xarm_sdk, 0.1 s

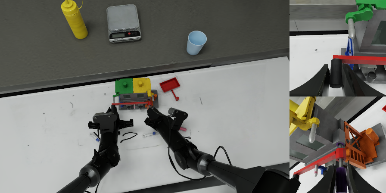R 380 -59 98, 85 35 -40, -5 -70 -72, 12. L 406 91 97, 87 -8 -49, -9 -100 0, 13. Camera 161 1 794, 38 -5 -92, -14 -99 0
right.set_servo_cartesian([379.8, -59.1, 97.6, -119.2, -34.8, -49.6])
right.set_gripper_position(101)
left.set_servo_cartesian([405.7, 91.5, 96.7, 179.7, -60.9, -5.0])
left.set_gripper_position(115)

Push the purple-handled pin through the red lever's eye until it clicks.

right.set_servo_cartesian([378.7, -57.1, 97.6, -119.3, -35.0, -49.3])
right.set_gripper_position(0)
left.set_servo_cartesian([403.6, 92.4, 96.4, 179.7, -60.9, -4.0])
left.set_gripper_position(0)
